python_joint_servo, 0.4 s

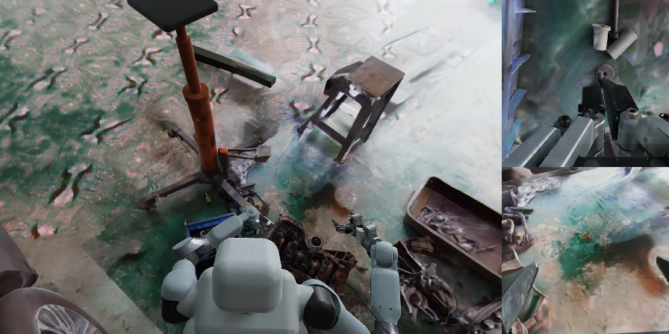R joints -101 43 69 106 35 -29 -40, 428 -456 396, 76 29 -58, 38 -93 3, 101. L joints 28 -79 33 -70 -124 7 -75, 432 -20 94, 5 -7 -100, 53 -84 9, 4. Camera -86 -3 1631, 54 1 -84, 3 -100 1
right.servo_j([-1.759, 0.745, 1.208, 1.855, 0.612, -0.505, -0.701])
right.gripper.move(0.101)
left.servo_j([0.480, -1.377, 0.583, -1.225, -2.168, 0.122, -1.304])
left.gripper.move(0.004)

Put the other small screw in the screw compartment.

left.servo_j([0.521, -1.244, 0.559, -1.466, -2.193, 0.080, -1.365])
left.gripper.move(0.000)
